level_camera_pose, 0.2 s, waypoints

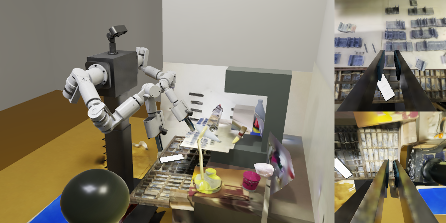R -35 700 1362, 19 98 -8, -35 0 -94, 8. L 158 715 1652, 55 81 -20, -34 0 -94, 17. Camera 742, 0 34 94, 100 0 0
R491675590519598492465500406008 L539679663555581480466500406017

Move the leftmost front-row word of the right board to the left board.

R491675591520598493465500406006 L540677663555581480466500406000
